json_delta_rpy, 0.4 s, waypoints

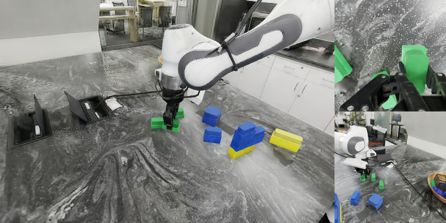R 645 106 61, 1 0 -100, -26 96 0, 31. Camera 375 574 499, 43 -70 -57, -84 -55 4

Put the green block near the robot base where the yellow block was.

{"arm": {"position": {"x": 23.4, "y": 27.2, "z": -20.4}, "rotation": {"roll": 0.2, "pitch": 0.7, "yaw": 1.9}, "grip": 0.00}}
